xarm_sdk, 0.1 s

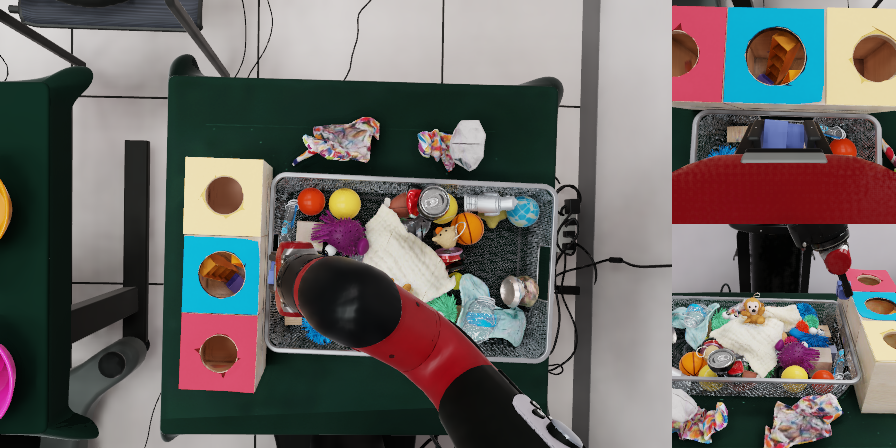R 590 118 206, 2 42 -91, 100 -4 0, 36. Camera 675 33 1031, -1 -1 -100, -3 -100 1
arm.set_servo_cartesian([589.7, 117.8, 205.9, -179.8, -25.1, 87.5])
arm.set_gripper_position(652)

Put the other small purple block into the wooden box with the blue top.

arm.set_servo_cartesian([588.2, 122.7, 205.9, -179.7, -25.3, 87.8])
arm.set_gripper_position(9)
